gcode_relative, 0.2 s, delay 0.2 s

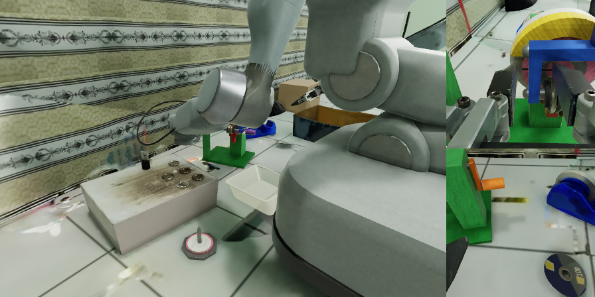R 305 -326 241, 80 22 -56, 26 -96 0, 101. L 454 -43 191, 34 -91 -24, -94 -35 0, 28. Camera -261 684 518, 64 -65 -40, -71 -70 0

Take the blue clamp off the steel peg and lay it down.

T2 G91 G1 X0.0 Y-0.1 Z-0.4 A-0.3 B-0.1 C-0.1 S0.0
